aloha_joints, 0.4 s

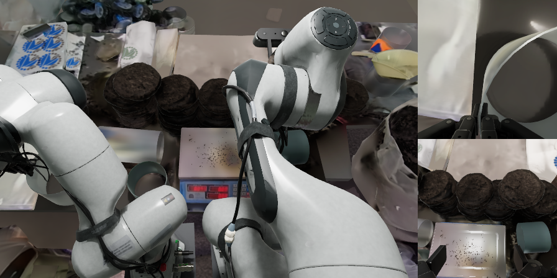R joints -6 -62 -6 -159 0 123 -9, 348 -198 564, 47 1 -89, -2 -100 -2, 89. L joints 33 44 25 -108 -24 145 66, 316 666 139, -6 1 -100, 10 -99 -1, 6. Camera -109 -3 1092, 50 -5 -87, -6 -100 3
[0.579, 0.765, 0.434, -1.894, -0.417, 2.529, 1.157, 0.07, -0.106, -1.087, -0.107, -2.778, -0.001, 2.154, -0.153, 0.99]

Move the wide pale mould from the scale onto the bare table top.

[0.609, 0.759, 0.407, -1.899, -0.414, 2.517, 1.169, 0.00, -0.106, -1.087, -0.107, -2.778, -0.001, 2.154, -0.153, 0.99]
